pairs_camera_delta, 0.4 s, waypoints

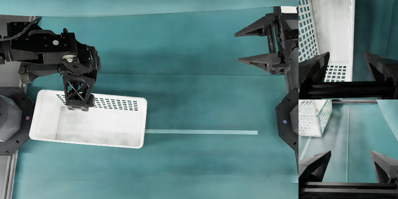R 244 -139 693, -96 7 28, 1 -96 29, 67. L -156 -19 686, -3 36 93, 8 -93 36, 60. Camera 818, -1 -28 -96

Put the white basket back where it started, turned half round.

R: position x=+0 y=+0 z=+0 rotation rx=+0.0 ry=+0.0 rz=-0.1 grip=+1 | L: position x=+3 y=-14 z=-42 rotation rx=+0.5 ry=+1.4 rz=-0.3 grip=+7
